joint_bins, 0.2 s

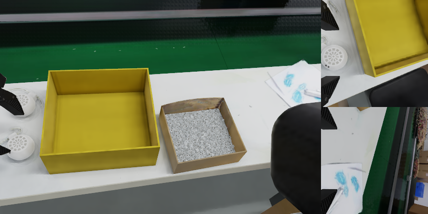R joints 27 -21 -49 -134 -10 51 61, 379 -437 132, 76 33 -57, 40 -92 0, 108. L joints -27 76 -26 -90 6 -11 -84, 402 394 102, 3 -36 -93, -95 27 -13, 87. Camera 34 185 712, 54 -20 -82, -18 -98 12

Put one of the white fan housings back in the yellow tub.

128 128 128 128 128 128 128 255 130 125 125 131 121 124 133 207
